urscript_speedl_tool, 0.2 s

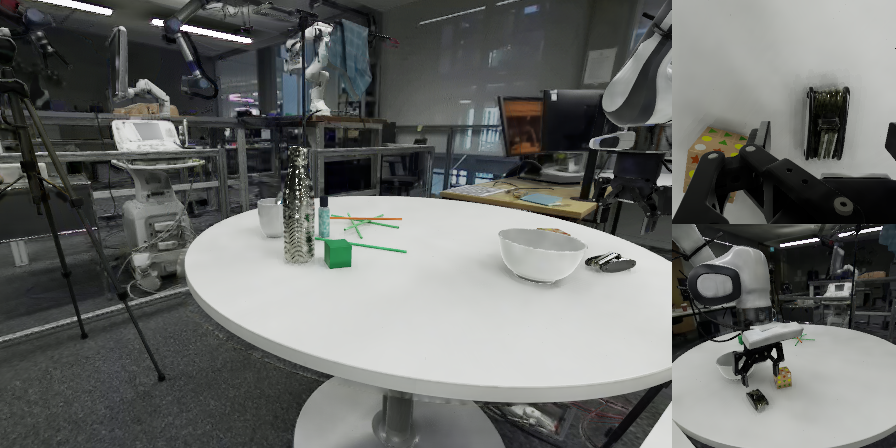R 629 197 709, 1 100 1, 23 1 -97, 88. Camera 285, 0 27 96, 100 -1 0

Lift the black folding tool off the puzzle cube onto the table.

speedl(in_tool([0.000, -0.001, 0.003, 0.00, 0.00, 0.00]), a=5)
rq_move(0)
